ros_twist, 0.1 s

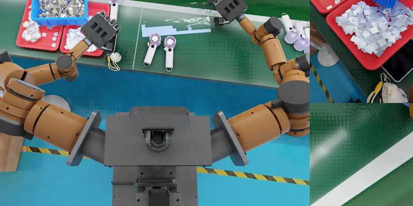R 716 -355 27, 21 5 -98, -98 -5 -21, 81, tips -96 -68 154, -125 -151 153, -101 -171 151, -37 -90 43, -19 -109 35. L 495 240 116, 7 7 -99, 99 -8 7, 63, tips -95 71 152, -112 136 153, -88 155 151, -37 90 42, -19 109 35. Camera -154 20 1358, 23 -1 -97, 0 -100 1

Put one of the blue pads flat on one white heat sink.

right_twist: {linear: {x: -0.002, y: -0.001, z: -0.010}, angular: {x: 0.00, y: 0.00, z: 0.00}}
right_gripper: {position: 0.080}
right_thumb: {thumb_x: 0.000, thumb_y: 0.000, thumb_z: 0.000}
right_index: {index_x: 0.000, index_y: 0.000, index_z: 0.000}
right_middle: {middle_x: 0.000, middle_y: 0.000, middle_z: 0.000}
right_ring: {ring_x: 0.000, ring_y: 0.000, ring_z: 0.000}
right_little: {little_x: 0.000, little_y: 0.000, little_z: 0.000}
left_twist: {linear: {x: 0.000, y: 0.000, z: 0.000}, angular: {x: 0.00, y: 0.00, z: 0.00}}
left_gripper: {position: 0.062}
left_thumb: {thumb_x: 0.000, thumb_y: 0.000, thumb_z: 0.000}
left_index: {index_x: 0.000, index_y: 0.000, index_z: 0.000}
left_middle: {middle_x: 0.000, middle_y: 0.000, middle_z: 0.000}
left_ring: {ring_x: 0.000, ring_y: 0.000, ring_z: 0.000}
left_little: {little_x: 0.000, little_y: 0.000, little_z: 0.000}
